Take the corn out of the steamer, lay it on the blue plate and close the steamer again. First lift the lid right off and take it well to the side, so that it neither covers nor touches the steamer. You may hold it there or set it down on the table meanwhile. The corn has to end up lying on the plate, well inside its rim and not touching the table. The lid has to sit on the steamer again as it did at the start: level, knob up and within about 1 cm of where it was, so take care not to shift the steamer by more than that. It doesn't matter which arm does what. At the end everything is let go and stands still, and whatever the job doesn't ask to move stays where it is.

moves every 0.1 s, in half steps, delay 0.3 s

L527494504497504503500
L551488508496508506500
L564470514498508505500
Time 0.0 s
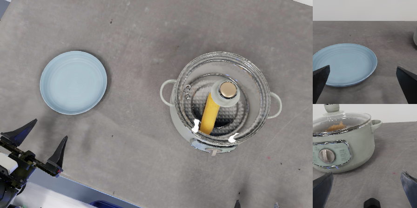C576 R558673233507522597599513490089 L434672276547521586588497452088

L566456520501506504500
L565458518499506504500
L567462517499508504500
L569466517497508503500
L573468515495508504500
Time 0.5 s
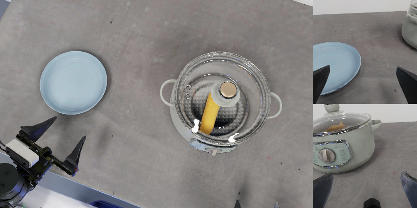C576 R558673233507522597599513490089 L449671277553531579583500444088

L573468515495510504500
L574470517496510506500
L575474515494510506500
L574476513494510506494
L574478513492510507494
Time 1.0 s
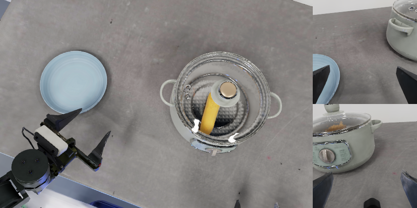C576 R558673233507522597599513490089 L465666280557537573578501438088

L574478513492510509500
L573480511492512509500
L573482511492512509500
L575482508492512509500
L577482508491514510500
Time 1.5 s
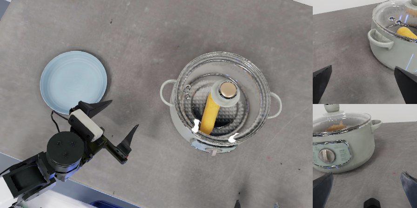C576 R558673233507522597599513490089 L484660284561546565572503431083

L577482508491514510500
L575484508491514510500
L574486506491514510500
L574486506491514510500
L576488506491514510500
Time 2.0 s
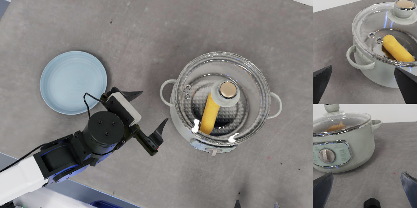C576 R558673233507522597599513490089 L502656287563554556565502424083

L576488506491514510495
L574490506491514511495
L569492504491514511500
L544498500494510508500
L535500498494508506500
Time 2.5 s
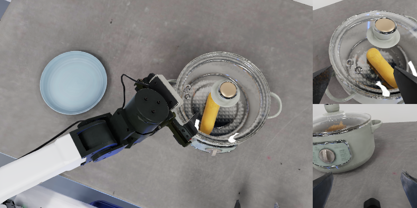C576 R558673233507522597599513490089 L518652290564561547559501419080

L539496502496508506500
L539498502496508506500
L531504498496508506500
L525504498496506506500
L523502499495506504500
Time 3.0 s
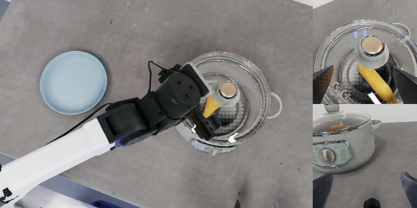C576 R558673233507522597599513490089 L529649291564565541554501416079

L521504499497506503500
L520504497497506503500
L521504499497504503500
L518504498497504503500
L514508497
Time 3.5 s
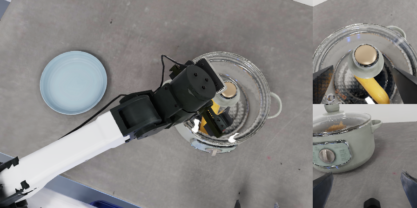C576 R558673233507522597599513490089 L534648292563568537551500414079

L508508497
L507508496
L508506497
L508506497
L508506497
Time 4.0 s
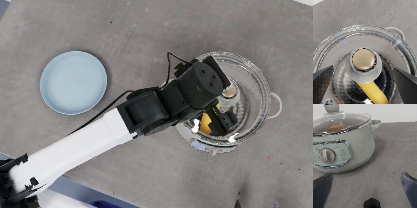C576 R558673233507522597599513490089 L536648292563569536550500414079

L506506498
L506506498
L508506497
L508506497
L508506497
L508506497
L506506498
L503506497
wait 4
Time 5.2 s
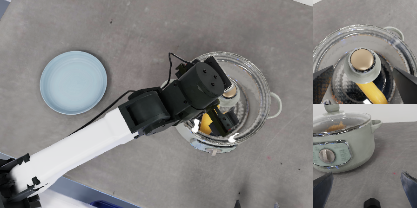C576 R558673233507522597599513490089 L537648292563569535550500413079

hold
L513514506500500500494
L522528514500500500494
L525534519500500500493
L526530521502500499495
L524518521501500497495
L521514518
L512506511501498497460
L504500507501498497460
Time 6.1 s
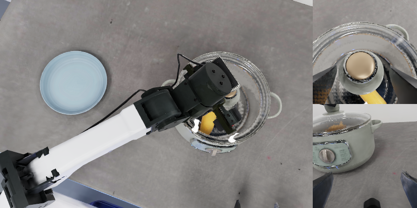C576 R558673233507522597599513490089 L541655294562570535549500413069

L502496506501498497460
L503496503501500497460
L503496501501500497460
L503496501501500497460
L508450506504500492490
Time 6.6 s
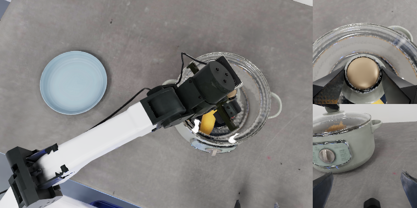C576 R558673233507522597599513490089 L543657296562570535549500413045

L513406508508500487490
L492402526507494485490
L474406547509488484490
L473430543506490487490
L462446555507486489490
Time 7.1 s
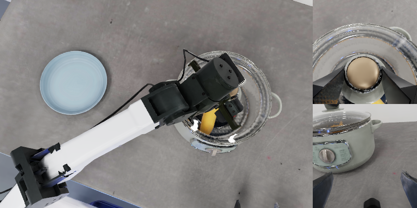C576 R558673233507522597599513490089 L543654296561571535549500413045

L457456561509484489490
L454452562511484488490
L474446547512488485490
L475444551511488483490
L468448555511488483490
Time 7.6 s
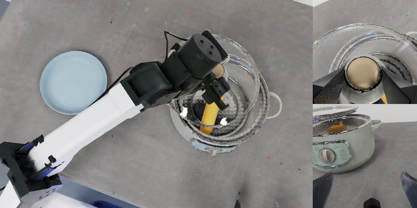C576 R558673233507522597599513490089 L532650307557572540558500418045

L458450563510486486490
L471448552512488485490
L469448553513486487490
L466448554512486485490
L458448563512486485490
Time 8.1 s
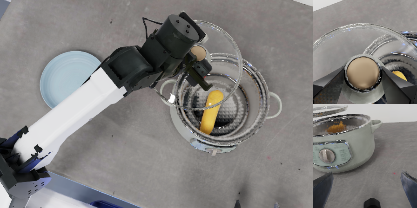C576 R558673233507522597599513490089 L523650317554571545564500423045

L473446550512490485490
L469448553513488487490
L464450557513486487490
L458452563513486487490
L473456550511490490490
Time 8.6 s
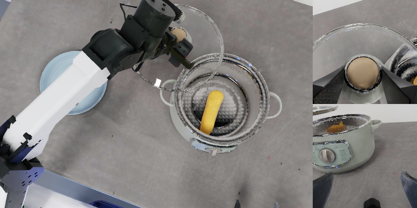C576 R558673233507522597599513490089 L512649329549571551572500431045

L469466553513488489490
L464478555511486490490
L460482562511486490490
L476468548513490489490
L480484547515490488490
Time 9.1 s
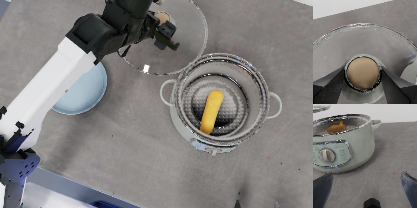C576 R558673233507522597599513490089 L503650338545571555578500437045

L479504545514490491490
L476512548514490491490
L486484541515492488490
L494488538517494488490
L499506534517496488490
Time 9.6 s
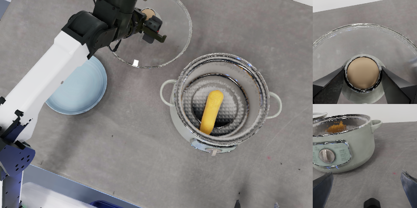C576 R558673233507522597599513490089 L494661346539572557582500443045

L500524530516496490490
L503498527516498490490
L507494527517498488490
L509508526517498488490
L510520522515498488490
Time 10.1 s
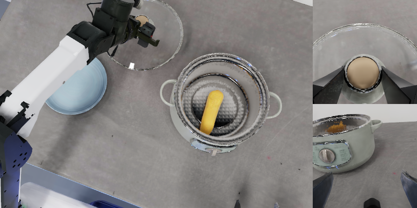C576 R558673233507522597599513490089 L491673349537572558584500446045

L510516522514498491490
L512506523516498490490
L513482525516498490490
L513476525516498490490
L512478523516498490490
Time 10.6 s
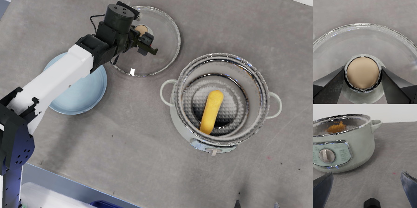C576 R558673233507522597599513490089 L490686349537572559585500447045

L510476524516498490490
L508478516512500492490
L505478513509498495490
L503482509505498496490
L501488508
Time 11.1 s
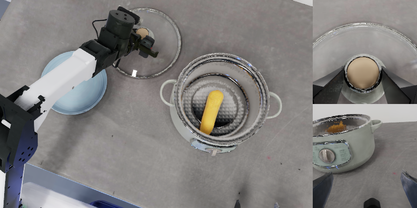C576 R558673233507522597599513490089 L490690350538570560585500447045

L500494506502500499490
L499498504
L498500501500498500490
L499500503500498500521
L499500503500498500521
L499498503500498500518
hold
